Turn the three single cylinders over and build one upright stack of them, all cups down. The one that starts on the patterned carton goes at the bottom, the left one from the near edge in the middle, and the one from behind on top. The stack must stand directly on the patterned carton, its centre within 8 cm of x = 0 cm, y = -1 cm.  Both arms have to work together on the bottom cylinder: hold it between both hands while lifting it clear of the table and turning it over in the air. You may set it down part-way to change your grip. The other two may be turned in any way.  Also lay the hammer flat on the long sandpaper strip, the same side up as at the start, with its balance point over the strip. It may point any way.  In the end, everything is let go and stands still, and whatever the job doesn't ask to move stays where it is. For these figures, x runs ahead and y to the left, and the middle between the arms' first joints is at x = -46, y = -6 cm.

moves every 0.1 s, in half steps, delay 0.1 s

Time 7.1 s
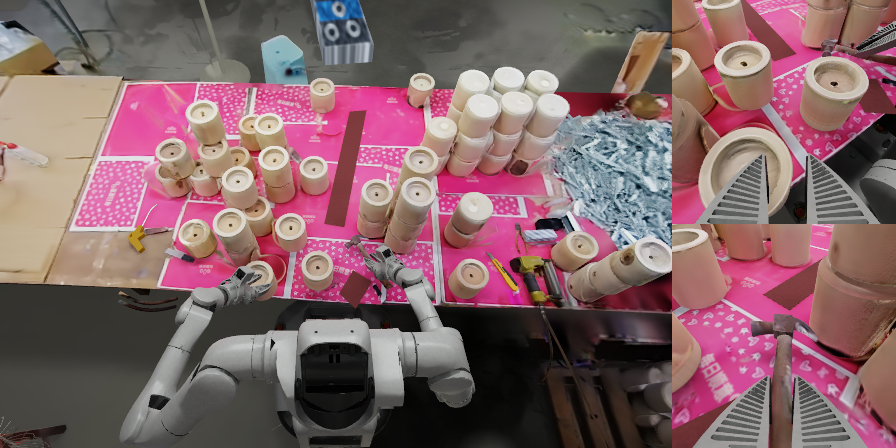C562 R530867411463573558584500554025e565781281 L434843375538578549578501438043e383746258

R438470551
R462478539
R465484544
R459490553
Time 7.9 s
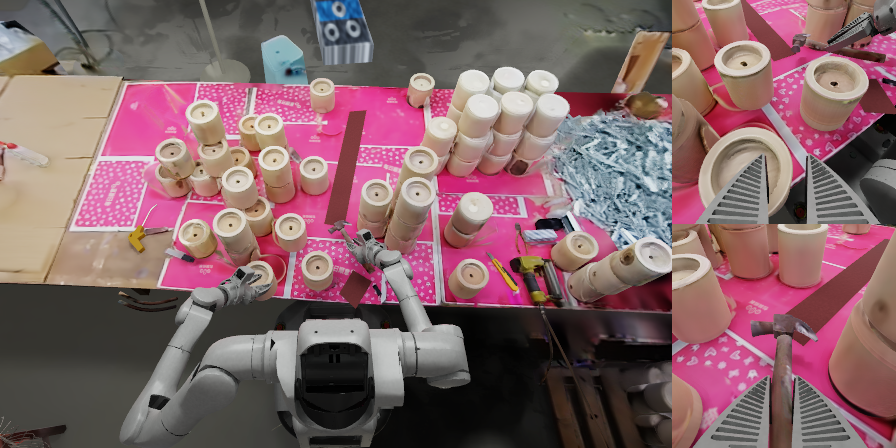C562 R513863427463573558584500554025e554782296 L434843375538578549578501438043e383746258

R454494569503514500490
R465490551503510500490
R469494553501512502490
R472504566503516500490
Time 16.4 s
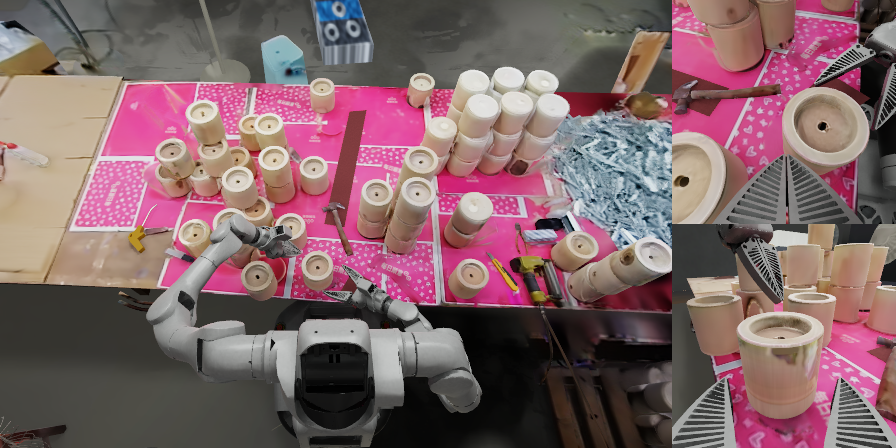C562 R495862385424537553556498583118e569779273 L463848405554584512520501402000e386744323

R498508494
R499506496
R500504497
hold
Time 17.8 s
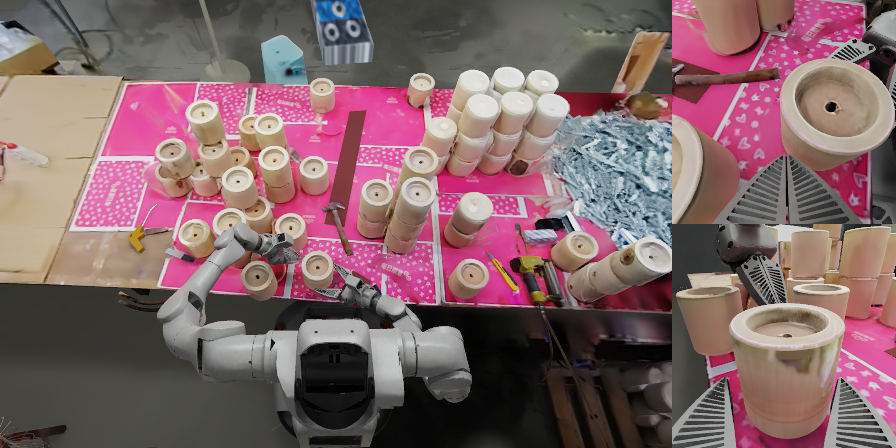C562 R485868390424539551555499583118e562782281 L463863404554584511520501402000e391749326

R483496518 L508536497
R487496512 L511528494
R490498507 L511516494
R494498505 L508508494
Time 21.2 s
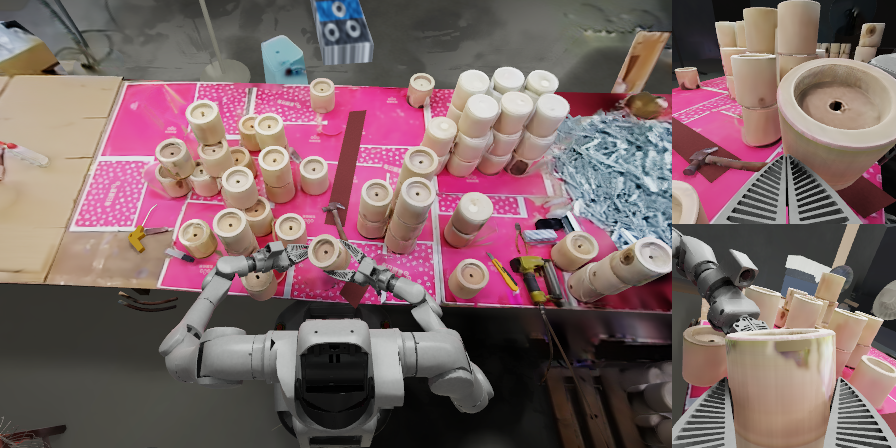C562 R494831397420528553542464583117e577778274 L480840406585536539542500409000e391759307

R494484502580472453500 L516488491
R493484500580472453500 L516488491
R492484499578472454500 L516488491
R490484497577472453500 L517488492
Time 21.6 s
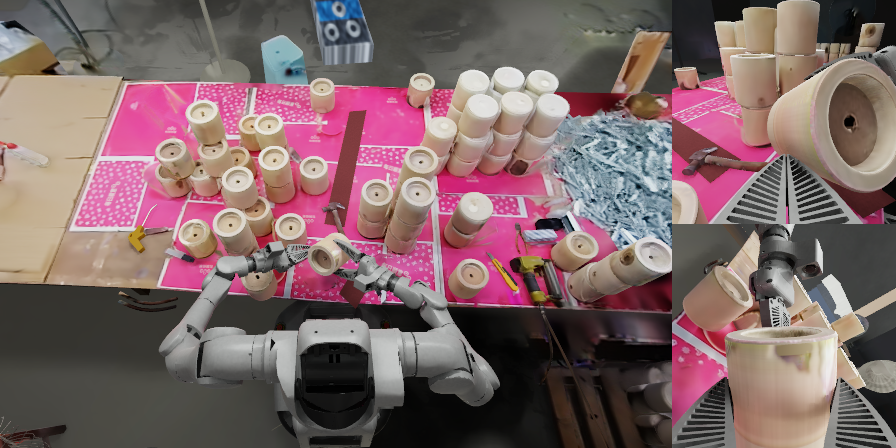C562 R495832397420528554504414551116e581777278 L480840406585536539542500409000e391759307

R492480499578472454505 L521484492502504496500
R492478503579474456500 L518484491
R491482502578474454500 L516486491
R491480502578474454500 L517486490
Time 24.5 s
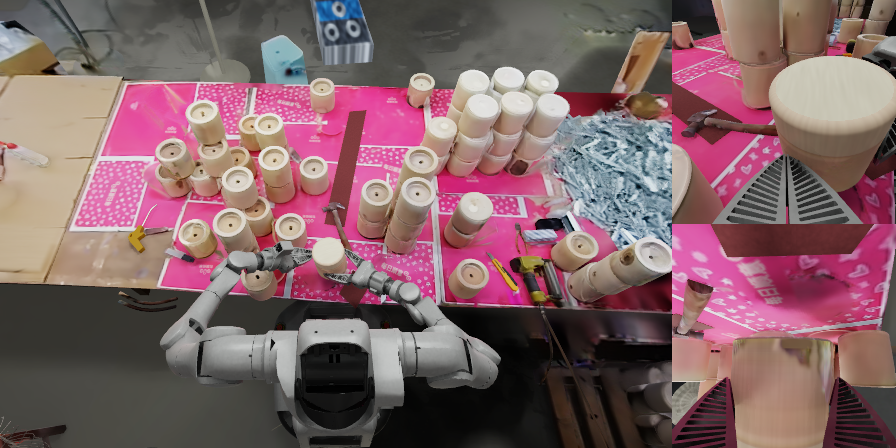C562 R496853400423536552445504416114e585775287 L478857407574557536543501410000e392758311

R492536503500498497500 L521522502495500506500
R490522507500500497505 L518514504498500507500
R490520503499500496500 L518514501496502508500
R490518500 L519512498495502506500
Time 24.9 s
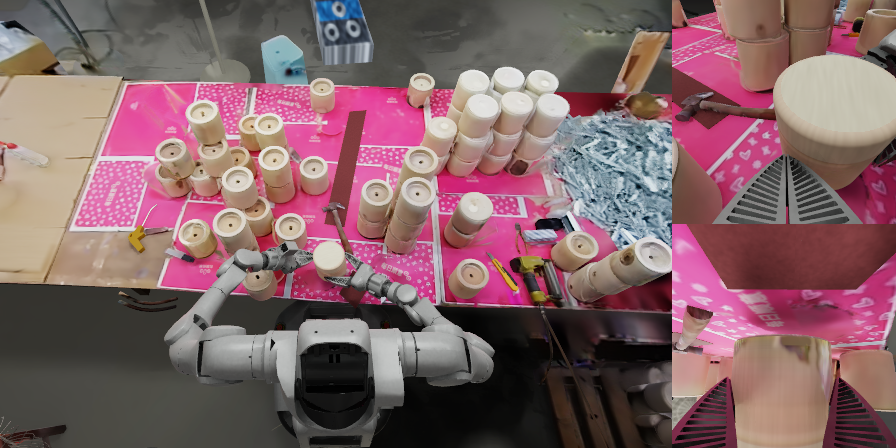C562 R497861400424540552445506416113e583776290 L478864408568565534544501410000e394759314

R491512502499498498500 L522504499497500502500
R488506501e503498520 L522500499
R487506500e503498520 L520500497
R491500502 L523498498
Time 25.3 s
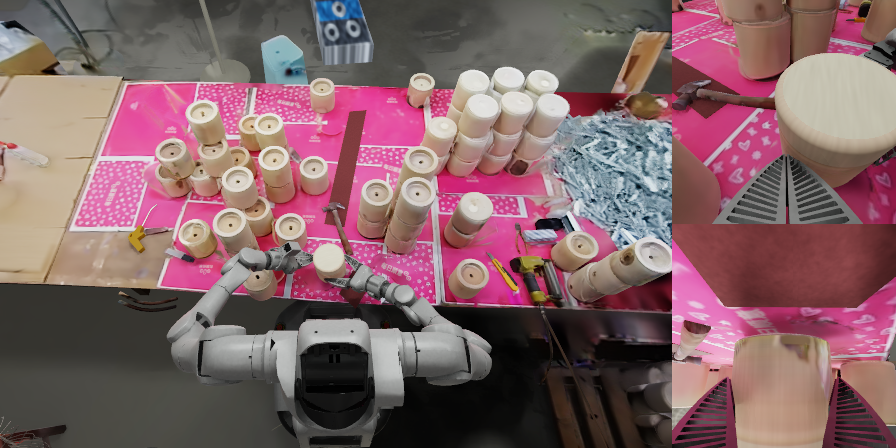C562 R497866400426542552445506416113e582777292 L477868407565569533544501410000e395759315

R490494503 L523492500502504496500
R487496500 L520496497
R486496501 L520498497
R484498499 L519498496
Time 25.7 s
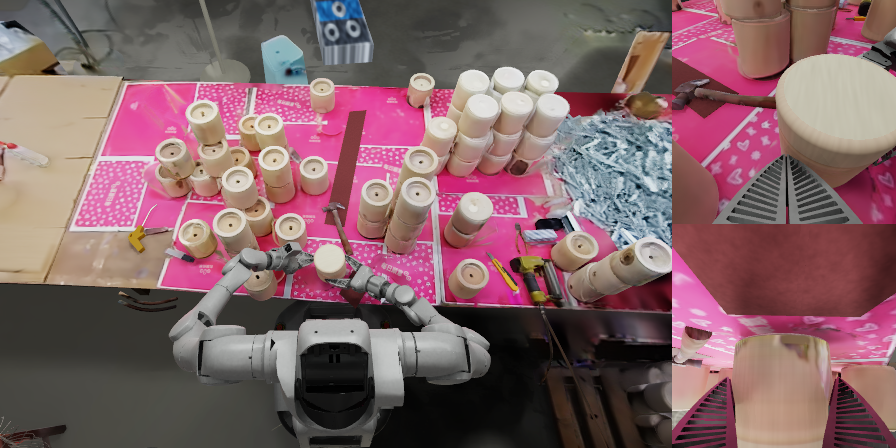C562 R497868401426542552445507416113e582777294 L478869408565569533544501410000e396760316

R486496501e499498516 L519498496
R487492500e505498514 L519494496
R500500500500500500500 L500500500500500500500
R500500500 L500500500
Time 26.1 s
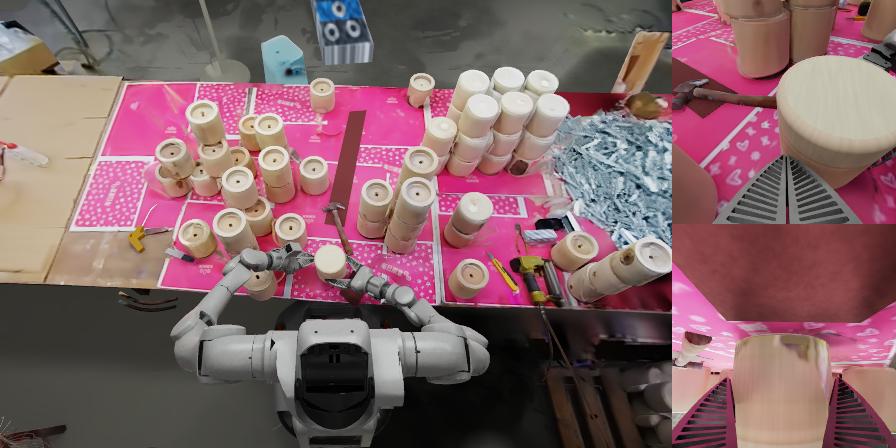C562 R497869401426542552445506417113e582777294 L478870408565568533544501410000e396760316

R499490498
R499490498
R498492501e500500493
R498494501 L503498500
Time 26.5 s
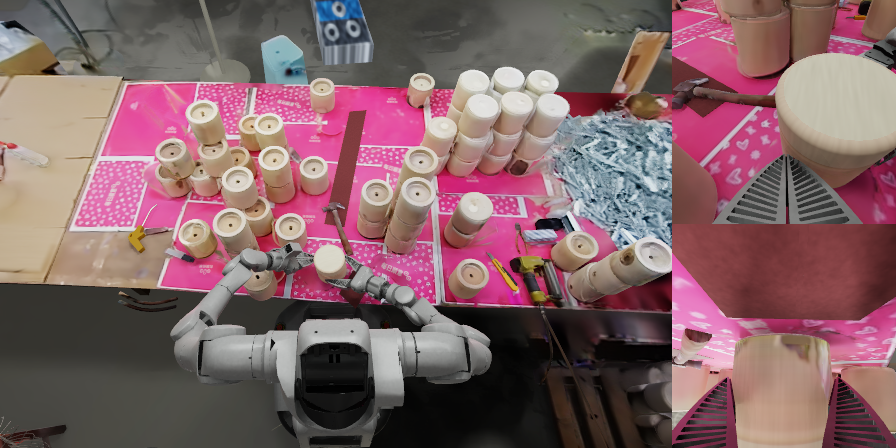C562 R497868400426543552445507416112e583776295 L478870408565568533544501410000e396760316

R496496501
R496496501
R496496501
R497496500500500503514 L498500501
R499496498500500503507 L497500502
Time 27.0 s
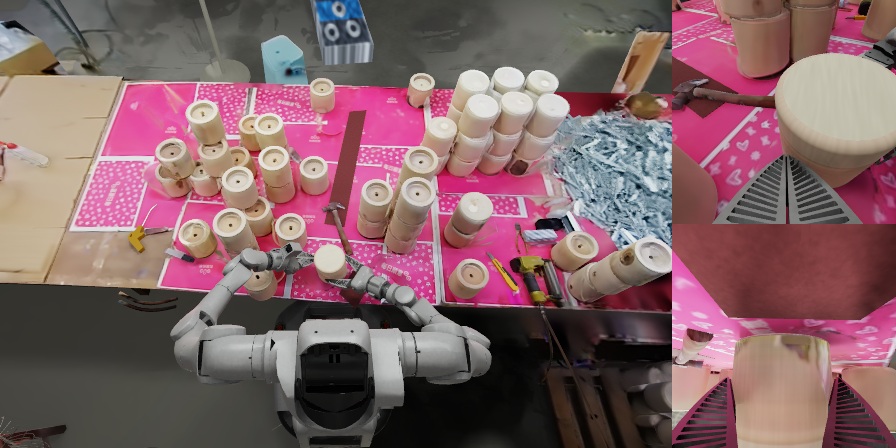C562 R498868400426543552445507417113e583776294 L478870408565568533544501410000e396760317

R510496490498500501506 L489488508
R524498482 L482480513
R532496463492504506500 L477472512
R536492448487508510500 L478470507
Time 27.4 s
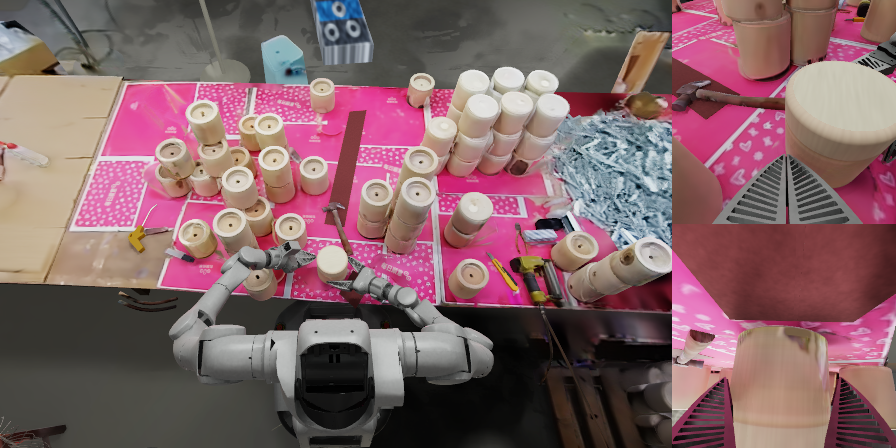C562 R500867398426542552445506417118e585775292 L477867409566568532543501410000e395759317

R527488432483510510500 L474472499
R519486426481510512500 L474478495
R516490431483508510500 L475482496
R496488438482508509500e536472468 L471480494
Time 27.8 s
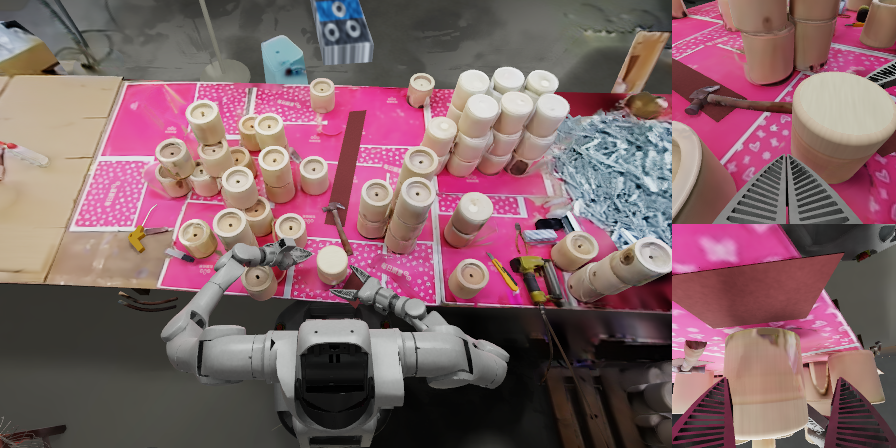C562 R504863386425541552440493420118e593771283 L473862409566568533543502410000e391756315

R474482442480508510500e531474472 L468476494
R465482444482506509500 L467480492
R457486455482506509500 L466482491
R445488463480506510500 L461482492
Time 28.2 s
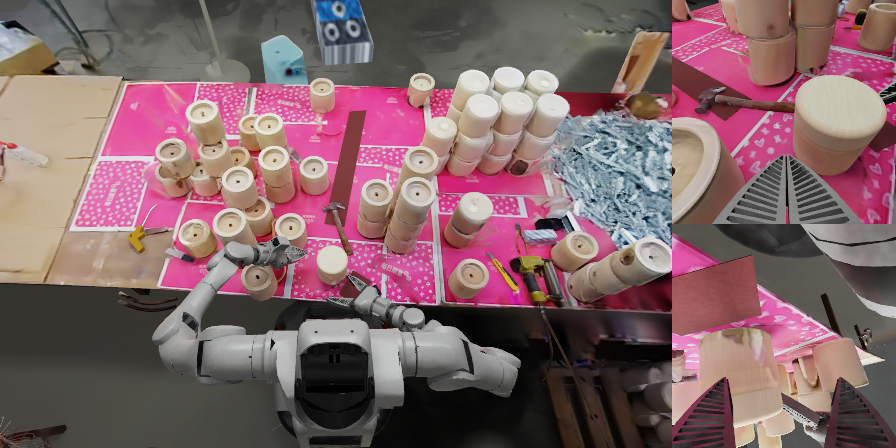C562 R498858376425542551437480425118e598767277 L468857408566568533543502410000e388753312

R442488469481506512500 L464482492
R434490475481508512500 L464482492502500503500
R428492481481508512500 L463482490
R429490485481506512500 L463484490502498503500
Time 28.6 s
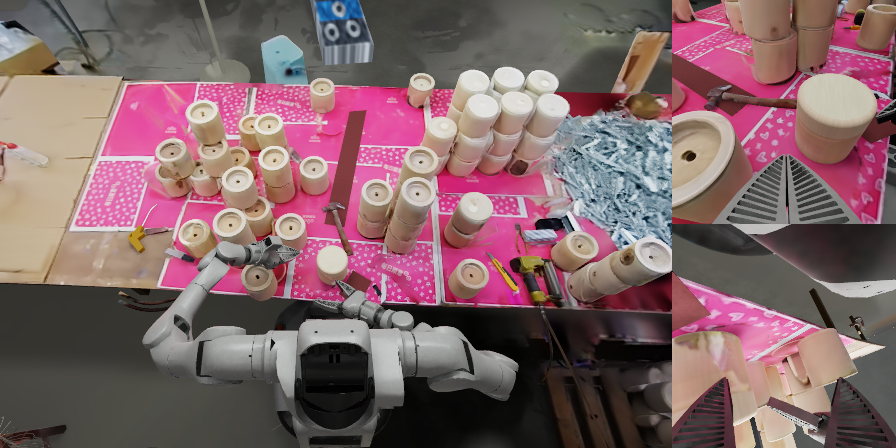C562 R486856371424542550436467431118e596768275 L461853407565569533543502410000e384749309

R430494493481506512500 L461486492
R426496498481506512500 L460488490501500504500
R427496499483506510500 L461486492
R457498499456522525500 L457482489502500503500
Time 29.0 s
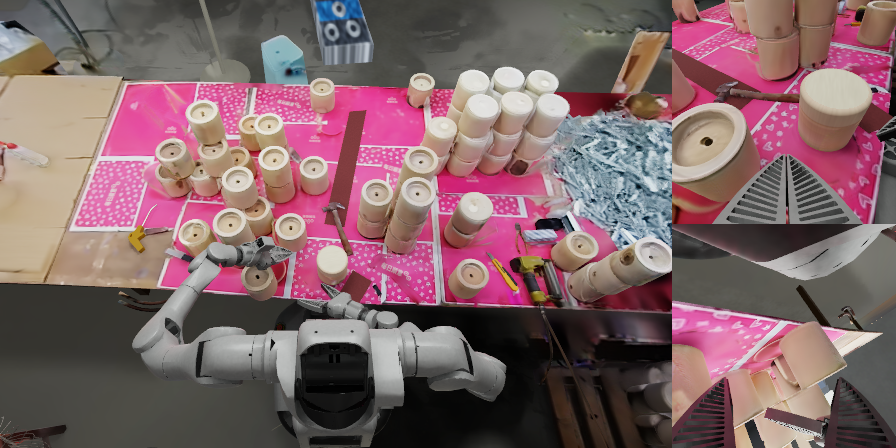C562 R472855370423542548436454438118e589772275 L454850405563570534544504410000e380745306

R486500498429538543500 L449482488504498505500e481478472
R497504492421542549500 L444486485502498506500
R495506486421540549500 L445492476502500506500
R496506488421540549500 L443488480
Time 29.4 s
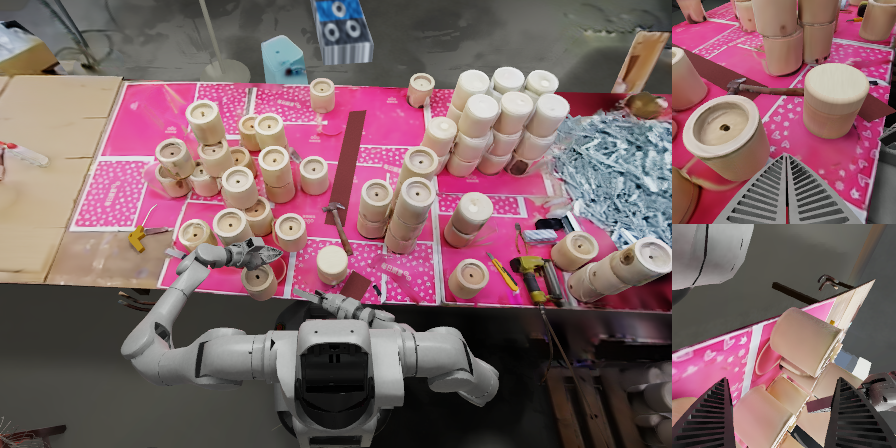C562 R469854371423542549445418485118e583775273 L444846403561571536544508411000e377740302

R496506488420542547500 L444488482502500506500
R495506486420542547500 L440492483500498507500
R493504488421542549500 L441492481502500506500
R494502489423542550500 L441494484502500506500
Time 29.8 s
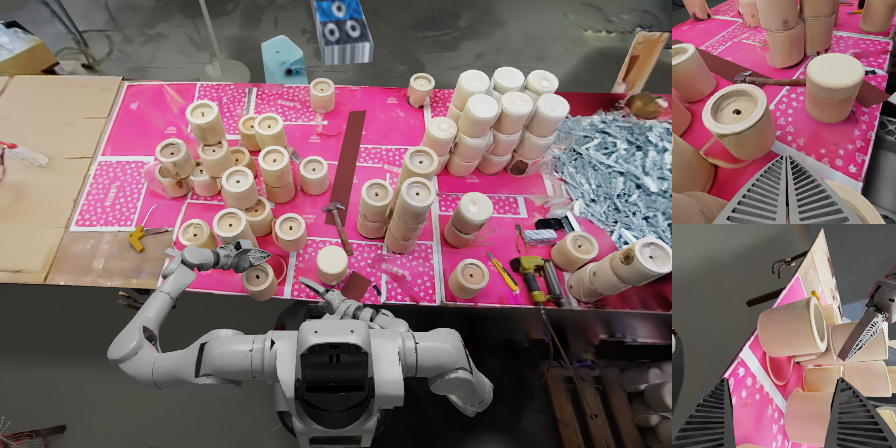C562 R469855370424543548481414547118e577776268 L434843400558572537544511411000e373734298

R494502489423542550500 L438498484
R494502489420542550500e438502461 L438500481501498504500e495492476
R498504494421544549500e433500460 L437500482502498506500e497496472
R465504496445530533500 L451512474
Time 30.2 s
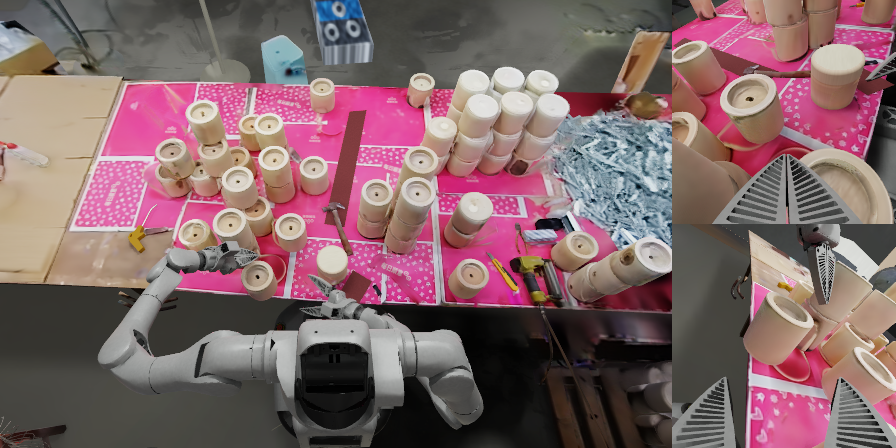C562 R468854369423543547526454585118e567777262 L422841399556573539544514411000e372730295

R437506499470514517500 L457514479499500506500
R424502509480508513500 L456508488
R454498512489506508500 L468504494e500508487
R456502515489506508500 L471508494e502514486
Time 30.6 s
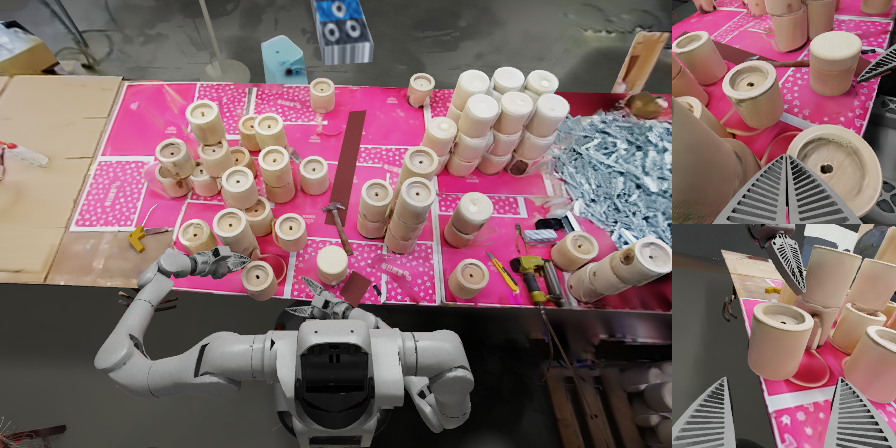C562 R458855369423544546540478589118e556778261 L415842395554574539543515411000e371729293

R445512516484508509500 L470514490500498503500
R437510519486508511500 L467512492
R453504517489506508500 L474508495502500503500
R466506518490504507500 L479510496
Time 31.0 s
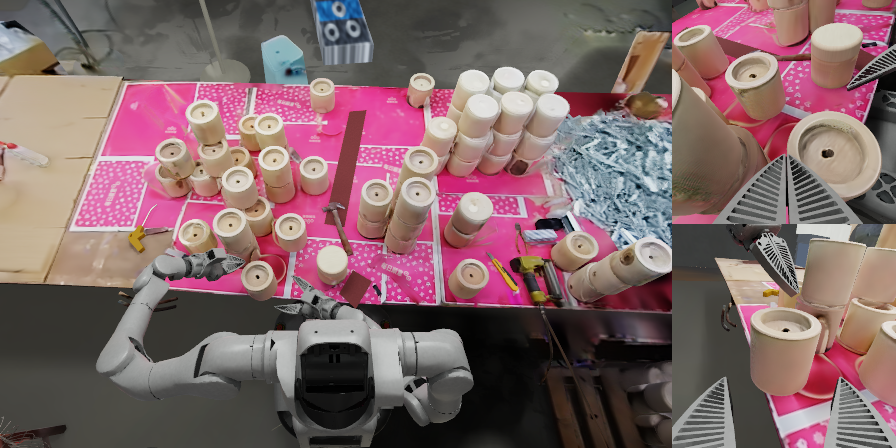C562 R448857371422544545544488589118e548779265 L410844394553575539543515411000e372731291

R469508516492504506500 L482510496
R472508513494504505500 L483510498500500503500
R477504512494504505500 L486508498e503512490
R483504510494504505500 L489506498e503512490
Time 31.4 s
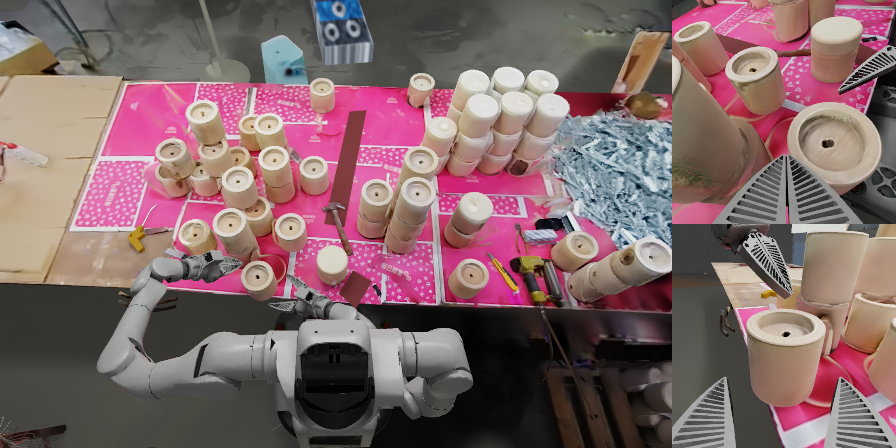C562 R442859373422544544546494588118e544779269 L408846393553575539543516411000e372731291

R486502508495502504500 L493506500
R489502508 L490504500
R489502508497502502500 L490504500501500502500
R488502507495504504500 L492504499
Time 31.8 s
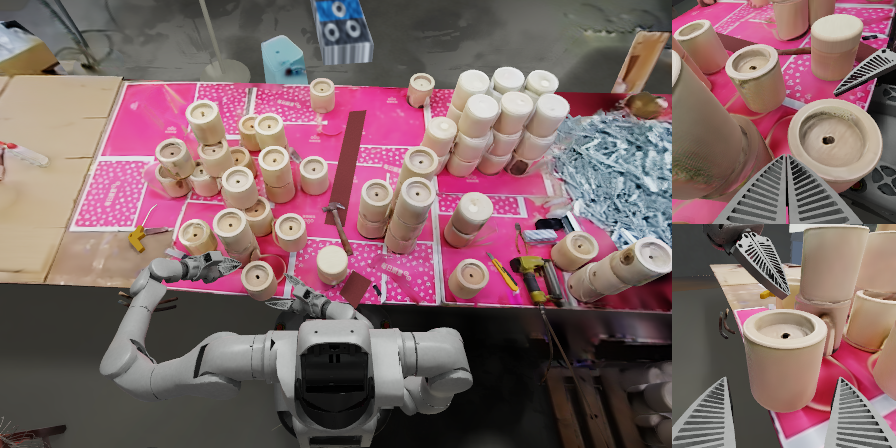C562 R439860374422544544547496588118e541779271 L407846393553575539543516411000e372733291

R489502506495504504500 L492506499
R492502506 L492506499
R496500505 L492504499
R498498504 L493502500
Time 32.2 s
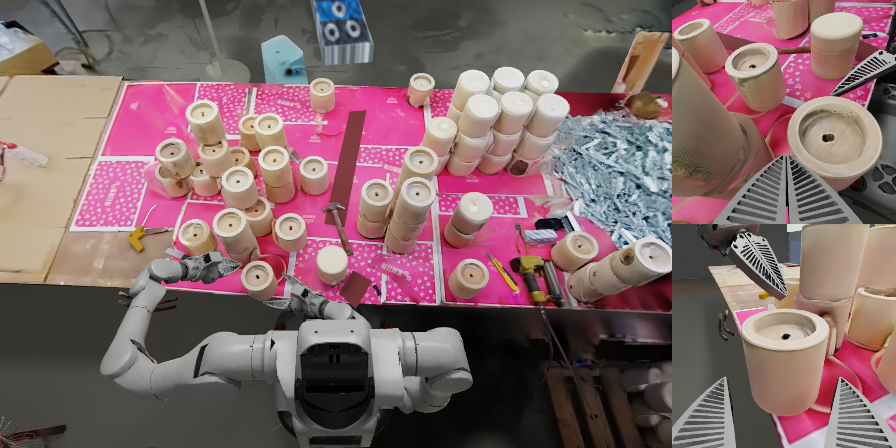C562 R438861375422544544548498588118e540779272 L406847393553575539543517411000e372733291

L494502502
L496502501
L494500499
L496500501
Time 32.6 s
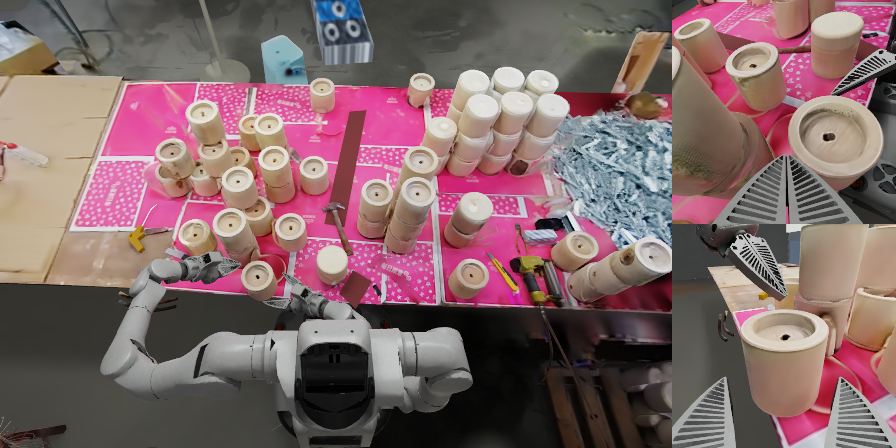C562 R438861375422544544548499588118e540779273 L406847393552575539543517411000e372734291

hold
hold
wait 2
R478518511 L497528502500498503500
R458536524 L492558503501498504500
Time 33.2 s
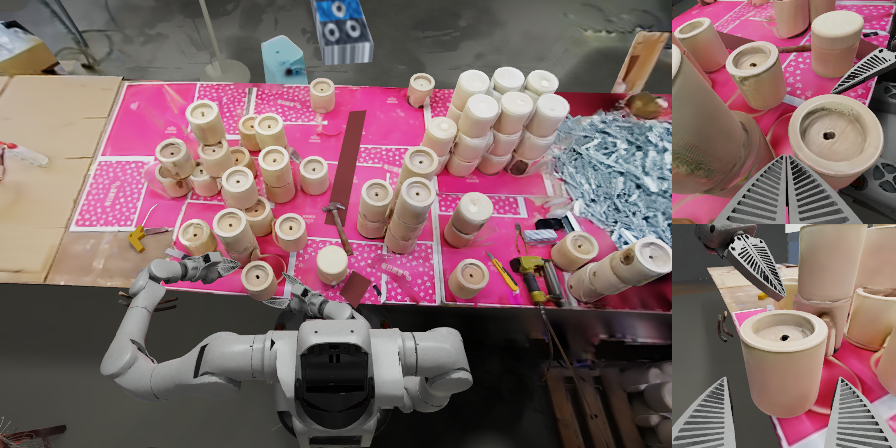C562 R437862375422544544549499587118e539779274 L405848392552576539543517411000e373734291

R460522527 L498548507
R466508528 L503546510
R464506525 L505560506
R470502520 L505546506
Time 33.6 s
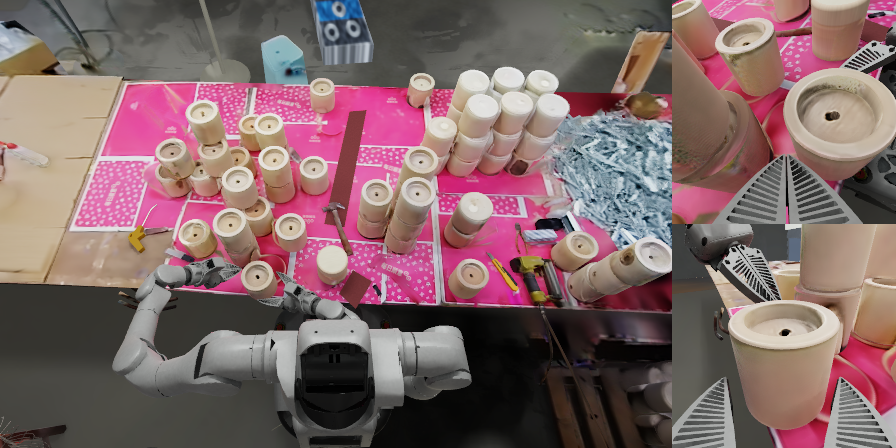C562 R430868379422545544549499587118e533779283 L404860392550577539543518411000e375741294

R478496517 L509530508
R480494513 L511534502
R483494510 L513526498
R489494508 L512514499
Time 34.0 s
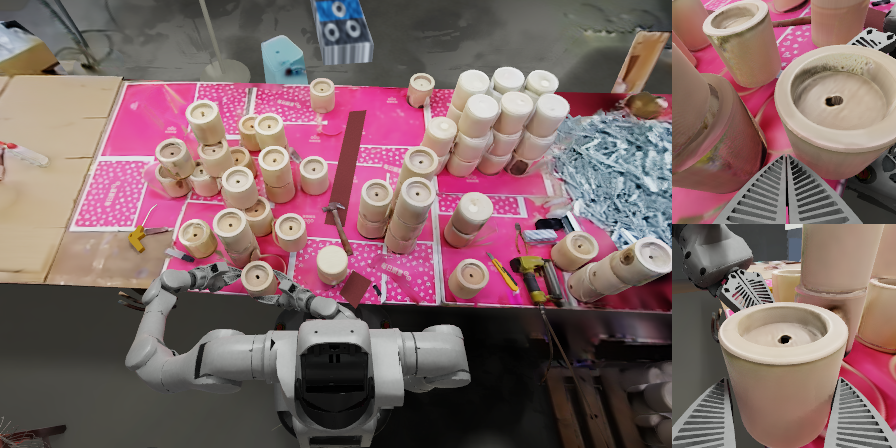C562 R426868382422544544549499587118e530778288 L405868392550577540543518412000e378746297

R492494503 L510506497
R494494502 L509504496
R496494501501498502495e509504506 L508502494
R494494499501498502495e512504506 L505502494
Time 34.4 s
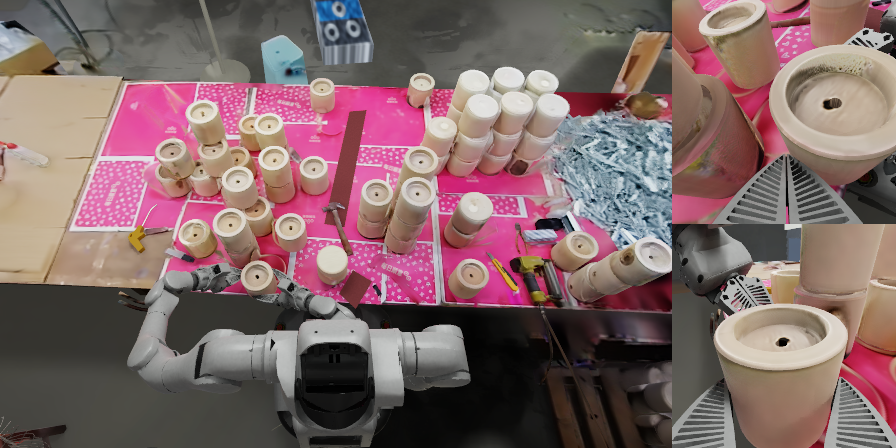C562 R425868383422544544549499587118e529778289 L407869392550576540543518412000e379747297

R498496501503498500495 L508502494
R497496502500500500505 L511502494
R500478503502500503500 L516486495501502494500
R502458503504500505500 L524470495502502489500
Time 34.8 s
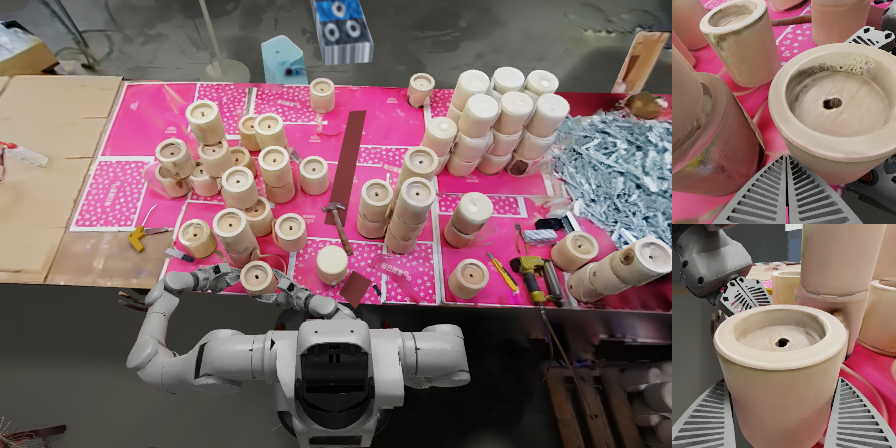C562 R425868383422544544549499587118e531778289 L407869392550576541544519412000e379746296

R512428506505502506500 L535444496502502483500
R520410507506502508500 L543430498502504483500
R538400507506502508500 L559426496502506483500
R548396507506500508500 L571428495501504484500
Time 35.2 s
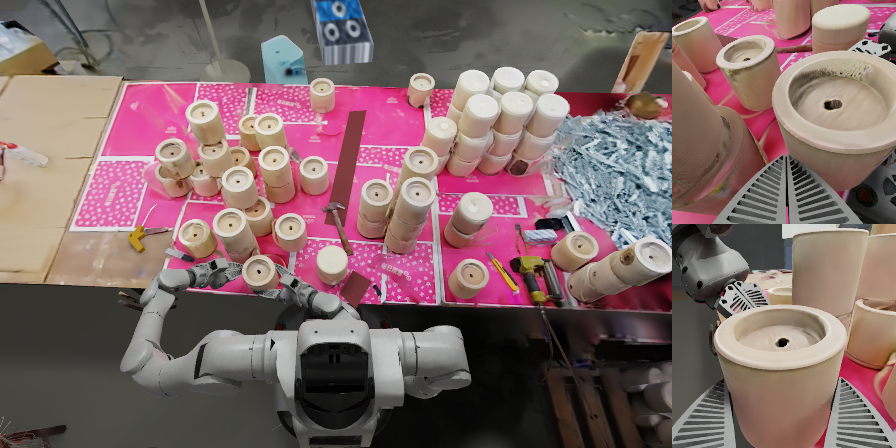C562 R429856385421541546550499586118e536779281 L412856394557570543545517412000e377743293

R559402509504500509500 L582432496501504484500
R566412511504500509500 L588440497500504483500
R563426511506500508500 L586454498499506486500
R557436510506502508500 L580462500499506488500
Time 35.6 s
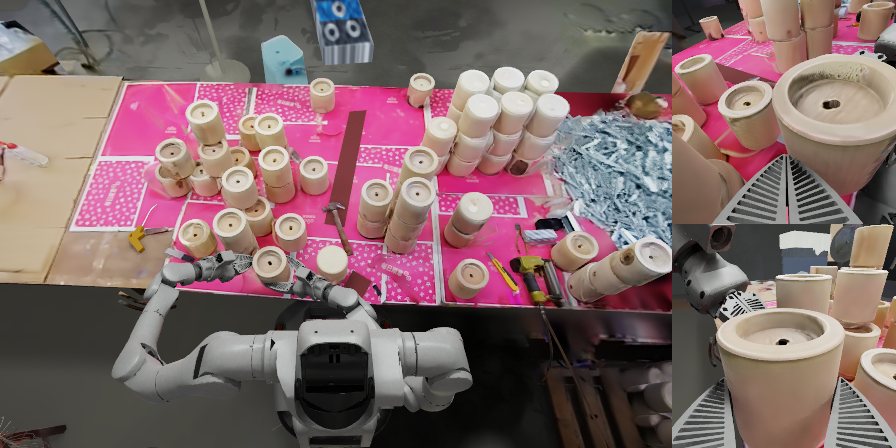C562 R442841387420537547551499586118e545780273 L426843396564563544545515412000e375741289

R550444510505502506500 L572468499499504488500e507516492
R551446512505500506500 L573470501499504486500e510522493
R556450511505500506500 L580474500499504486500
R551454512505500506500 L573476501499504488500
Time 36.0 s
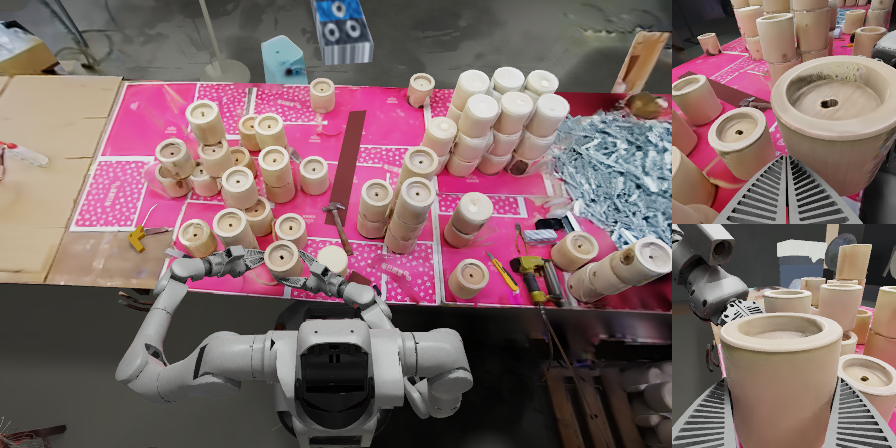C562 R454833389420534549552500585118e551780269 L438836398569558543545512411000e376743289

R554456512505500506500 L577476503499504488500
R558454514506502508500 L582476503499504486500
R556454515508502507500 L581476505499504486500
R557456513508500507500 L580478503498504487500
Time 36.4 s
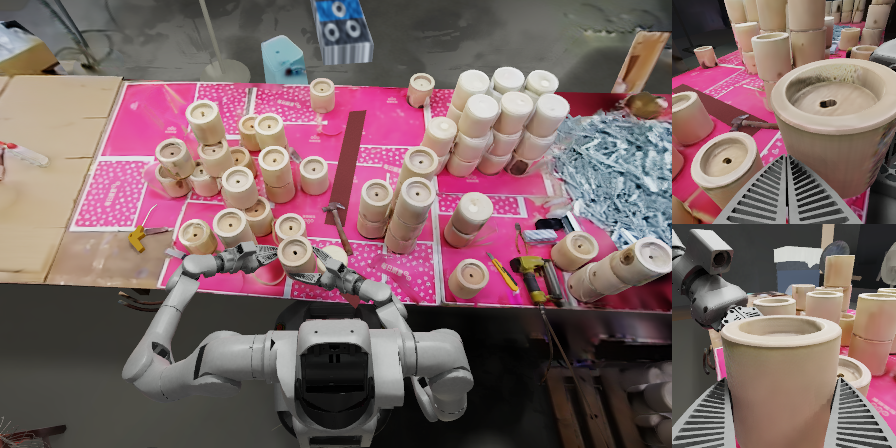C562 R466828391420532550553500585118e557780268 L451832401573553543544510411000e378746290

R561456515508500507500 L584478505499506486500
R558458514506500505500 L581480505499506486500
R555462514506500505500 L578482504499504488500
R548466511506500505500 L571486502499504488500
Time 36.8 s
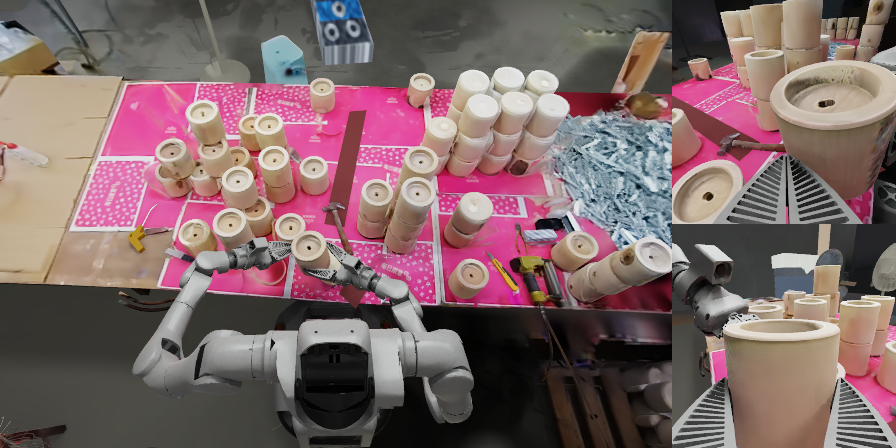C562 R479823394419529551554500584117e562779267 L464829403578547541544507410000e381751293

R542470509506500505500 L563488501499504488500
R532474506506500505500 L553492498498504491500
R518478504505500504500 L539494496498504494500
R514480502 L535496494498504494500
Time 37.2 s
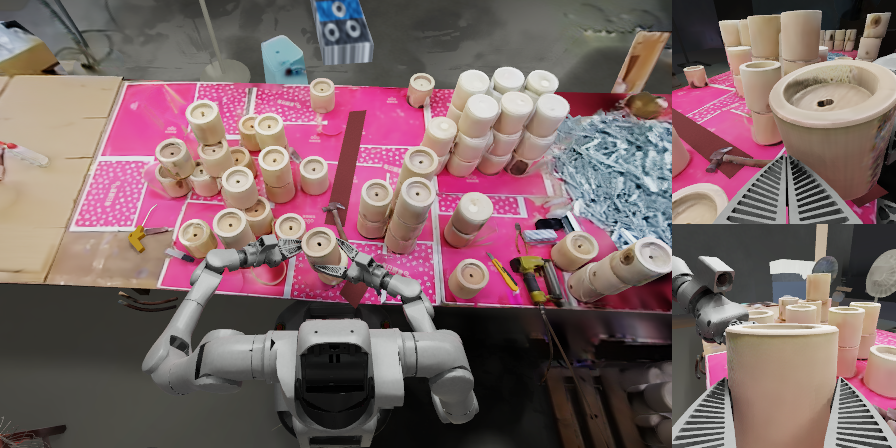C562 R488820396419526553555500584117e565779268 L473827405580543541543504410000e384754296

R514480502504498505500 L534496492500504493500
R511480502504498505500 L533496490500506493500
R508480501505498504500 L528496491498506494500
R507480502505498504500 L527494492498504494500
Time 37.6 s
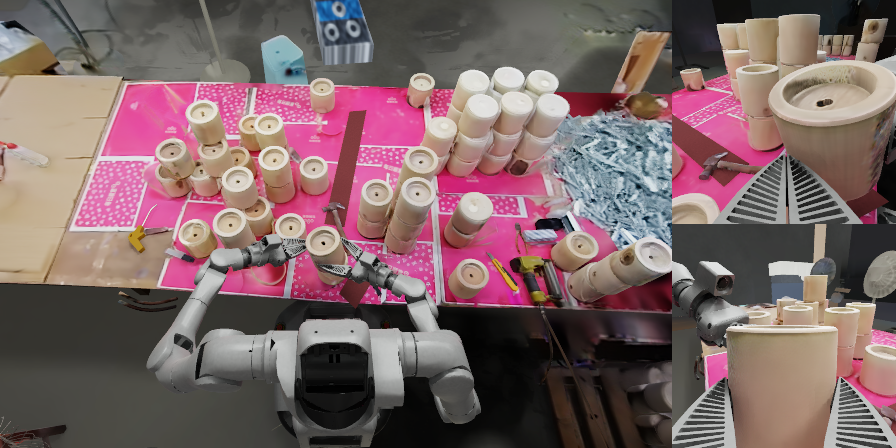C562 R491820396419525553555500584117e567779268 L477827406582541540542503410000e386756297

R506480501 L527494492498504494500e513516500
R504482502 L524496492499504496500
R504480502 L524494492501504494500
R501480502505500504500 L523494490498504494500
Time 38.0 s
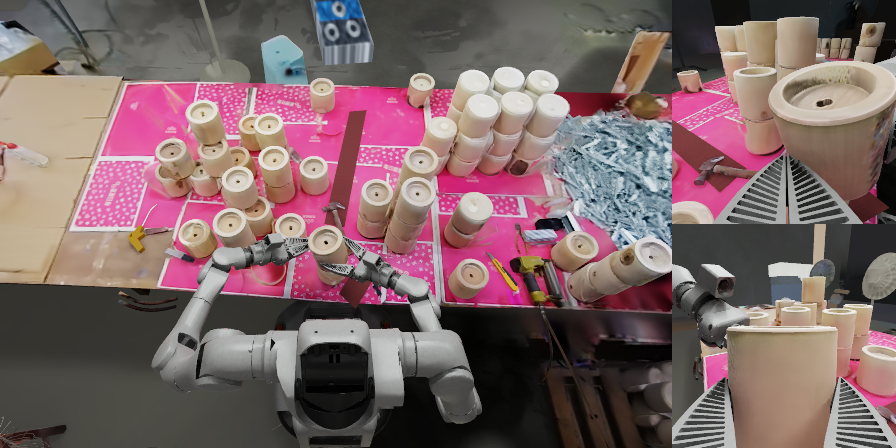C562 R493820397419525553555500584117e567779268 L479827406583540539542502409000e387758298

R498482501 L518496491
R497484500 L517498490
R496484498 L516498488
R494484499 L514496489
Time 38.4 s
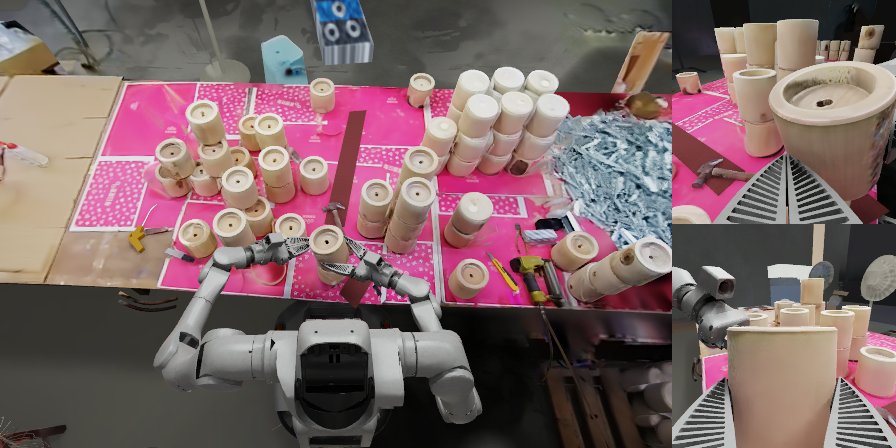C562 R494819397419524554555500583117e568779268 L480827407584539539541502409000e388759299

R494484499 L513496488
R494484499 L513498488
R494484499 L514496489
R494484499 L514496489
R494484499518494491500 L513498488
R494484499536488481500 L513498488
R494484499561482465500 L514496489
R494486499577478453500 L514496489
R495488496582476449500 L514496489
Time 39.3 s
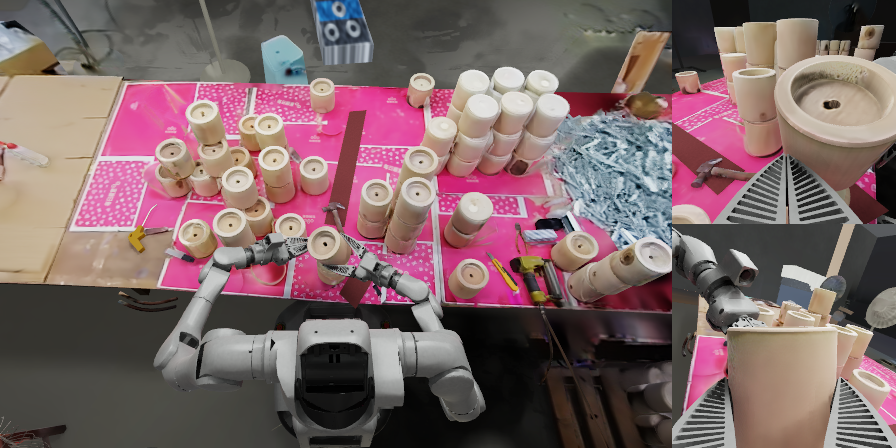C562 R494819397420524554545465582117e570778270 L480827407584539538541501409000e388759299

R494488495582474449500 L514494489
R494490495580474450500 L514494489
R494492495579474449500 L514492492
R495494494579476449500 L516490491
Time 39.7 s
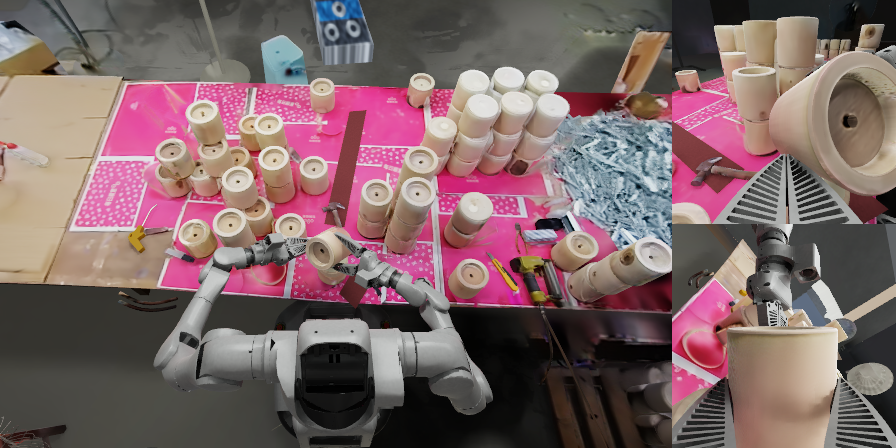C562 R494819398419522555510414550117e576778274 L480828406583540538541501409000e388759299

R495492494581476447500 L516488491
R495490494581476447500 L514488492
R496486498580476450500 L517488492
R496484498579476451500 L514492492
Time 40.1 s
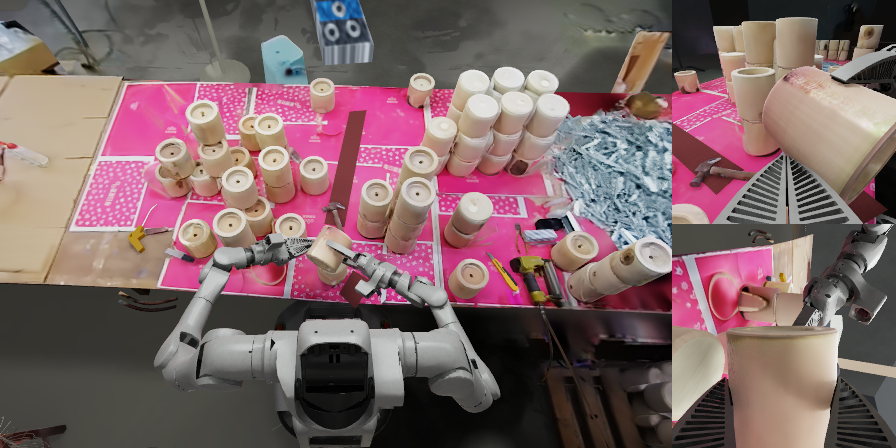C562 R495820398419523554469405494117e580776275 L480827406584539538541501409000e388759299

R496488498580478450500 L513494490
R496488498580478450500 L511494492
R496488498580478450500 L513492490
R497486500582476449500 L514492492
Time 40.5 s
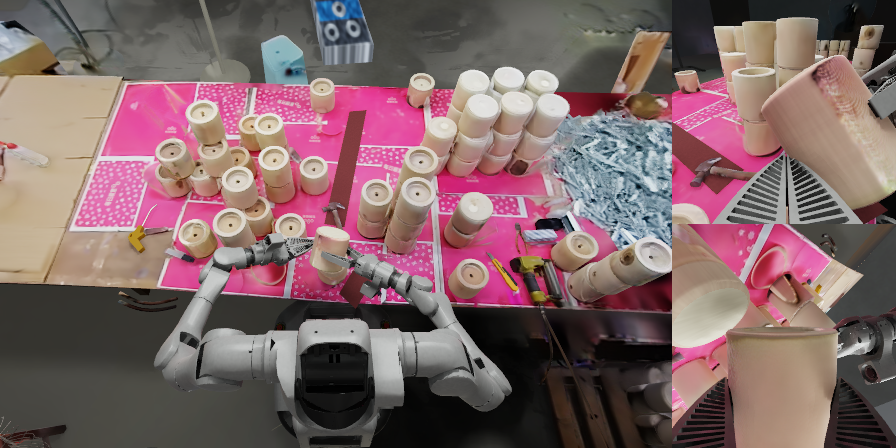C562 R495819398419523554444441441117e587773274 L480827406584539538541501409000e388759299

R497488500580476450500 L513492490
R497486500561482465500 L511492492
R497486500542488476500 L511494492
R501488504522496489500 L514492492
